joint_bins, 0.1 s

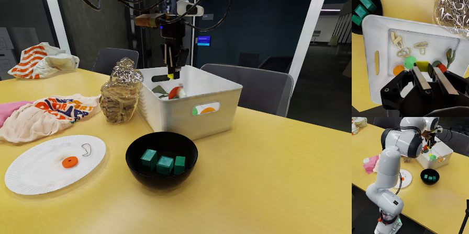R joints -11 22 9 -89 -3 114 26, 682 -44 187, 3 0 -100, 48 88 2, 32. Camera 170 -333 332, 78 42 -47, 48 -88 1

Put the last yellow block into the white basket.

128 140 127 138 128 134 129 0
